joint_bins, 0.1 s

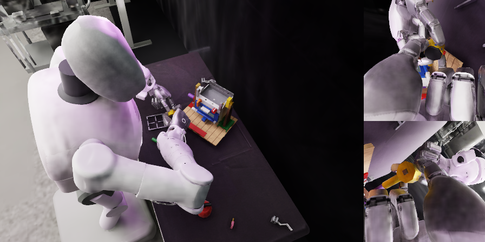R joints 83 -30 -32 104 -73 -43 -14, 344 110 111, -6 80 -60, -99 -12 -5, 30, tips -51 -75 196, -49 -115 197, -27 -77 96, -7 -80 91, 11 -88 81. L joints 65 -71 -7 112 -17 -8 -8, 342 117 113, -6 -97 -22, 48 17 -86, 31, tips -49 75 194, -49 116 195, -27 77 97, -6 80 92, 12 87 83. Camera 120 -559 1063, 22 52 -83, 92 -40 -1

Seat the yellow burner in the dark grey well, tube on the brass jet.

128 128 128 128 128 128 128 130 127 129 128 128 128 128 128 128 128 128 128 128 128 128 128 128 128 128 128 128 128 128 48 128 128 128 128 128 128 128 128 128 128 128 128 128 128 128
